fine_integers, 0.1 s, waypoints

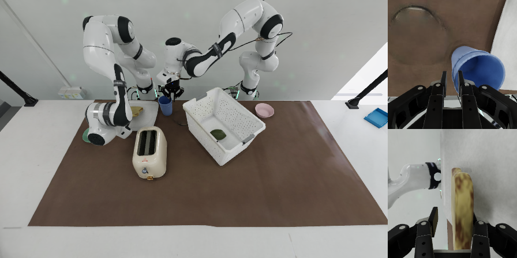R 344 -427 72, -89 4 -46, 46 -2 -89, 44. L 285 -162 121, 2 -12 -99, 7 -99 12, 20. Camera 992 -38 790, -59 1 -81, 1 100 1
34381,-42716,7219,-15838,-15110,9127,4404,28487,-16188,12078,30173,1033,285,2024

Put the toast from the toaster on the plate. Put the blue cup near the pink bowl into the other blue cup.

34582,-42717,7219,-15956,-15031,9088,4405,28466,-16238,12322,30198,1093,197,1970
